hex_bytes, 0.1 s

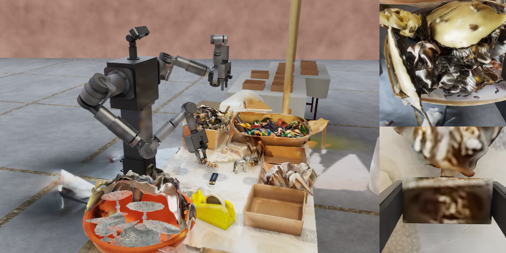R 72 812 1691, 29 94 -19, -52 -1 -86, 52. L 223 509 2136, 1 100 -1, -36 0 -93, 80. Camera 859, 0 34 94, 100 0 0

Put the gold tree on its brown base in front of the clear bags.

82A80B7AC7F68067FEDB9800800800800800800000
